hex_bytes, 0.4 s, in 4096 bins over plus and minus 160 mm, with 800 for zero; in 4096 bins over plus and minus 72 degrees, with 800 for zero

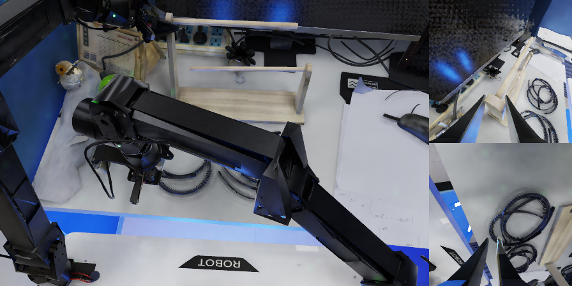R -119 627 312, 8 99 9, 19 -10 98, 14. L -95 480 581, 80 50 33, 44 -13 -89, 33. Camera 704, -1 85 52, 100 1 0

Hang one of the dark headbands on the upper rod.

7E48BC9D97EB7E37F5D6C800800800800800800B89
